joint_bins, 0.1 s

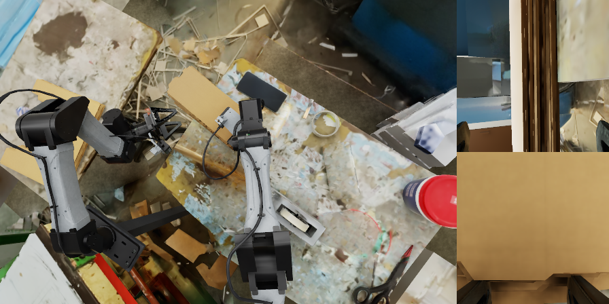R joints 37 171 143 -46 -14 -42, 450 113 29, 7 35 -93, 98 -18 1, 55. L joints 33 160 49 77 65 114, 385 338 38, 79 -57 -23, -25 5 -97, 91. Camera 361 -26 807, 2 19 -98, 51 -85 -15

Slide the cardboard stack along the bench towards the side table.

127 126 125 128 129 127 144 128 128 128 128 128 128 238
